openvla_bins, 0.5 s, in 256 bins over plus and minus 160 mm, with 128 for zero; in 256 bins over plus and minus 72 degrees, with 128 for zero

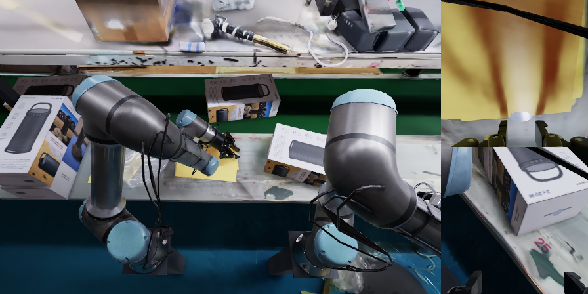R 610 212 808, -33 3 94, 67 -70 25, 88. L 75 29 1066, 70 45 55, 14 -84 52, 33. Camera 953, 0 -52 -86

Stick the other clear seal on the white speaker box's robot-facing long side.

128 128 128 128 128 128 255 130 130 131 128 128 128 96
